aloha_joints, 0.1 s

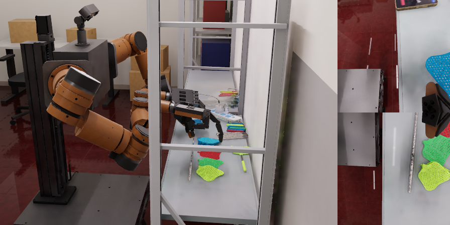R joints 150 -93 10 81 -25 -108 -99, 487 -158 144, -1 1 -100, -77 64 1, 112, tips -94 -58 161, -150 -177 146, -125 -198 142, -37 -90 43, -19 -109 34. L joints -113 -92 -28 90 -116 96 -64, 427 217 74, -1 14 -99, 75 65 8, 83, tips -90 63 157, -134 161 149, -102 173 149, -37 90 42, -19 109 34. Camera 508 -1777 851, -9 93 -34, 100 10 0
[-1.966, -1.610, -0.493, 1.568, -2.029, 1.683, -1.111, 0.55, -0.090, 0.063, 0.157, -0.134, 0.161, 0.149, -0.102, 0.173, 0.149, -0.037, 0.090, 0.042, -0.019, 0.109, 0.034, 2.612, -1.623, 0.169, 1.405, -0.428, -1.879, -1.731, 0.75, -0.094, -0.058, 0.161, -0.150, -0.177, 0.146, -0.125, -0.198, 0.142, -0.037, -0.090, 0.043, -0.019, -0.109, 0.034]

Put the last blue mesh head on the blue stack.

[-2.041, -1.649, -0.534, 1.464, -2.095, 1.581, -1.124, 0.54, -0.091, 0.064, 0.157, -0.134, 0.161, 0.149, -0.102, 0.173, 0.149, -0.037, 0.090, 0.043, -0.019, 0.109, 0.034, 2.612, -1.623, 0.169, 1.405, -0.428, -1.879, -1.731, 0.74, -0.094, -0.058, 0.161, -0.150, -0.177, 0.146, -0.125, -0.198, 0.142, -0.037, -0.090, 0.043, -0.019, -0.109, 0.035]
